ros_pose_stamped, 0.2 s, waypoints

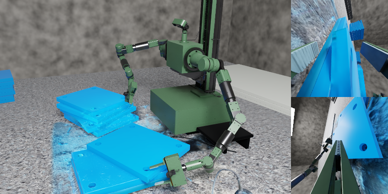R 457 93 298, 28 89 -37, 24 -44 -87, 0. L 515 709 122, 89 -33 -31, 19 -35 92, 86. Camera 938 1742 965, -32 -88 -34, -94 34 0
right_pose: {position: {x: 0.4566, y: 0.0931, z: 0.2978}, orientation: {x: -0.828, y: -0.027, z: -0.186, w: 0.529}}
right_gripper: {position: 0.0000}
left_pose: {position: {x: 0.5148, y: 0.7089, z: 0.1216}, orientation: {x: 0.719, y: 0.370, z: 0.399, w: 0.432}}
left_gripper: {position: 0.0860}

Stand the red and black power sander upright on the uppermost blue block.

right_pose: {position: {x: 0.4555, y: 0.0854, z: 0.3034}, orientation: {x: -0.826, y: -0.030, z: -0.184, w: 0.532}}
left_pose: {position: {x: 0.5100, y: 0.7110, z: 0.1224}, orientation: {x: 0.721, y: 0.369, z: 0.399, w: 0.430}}
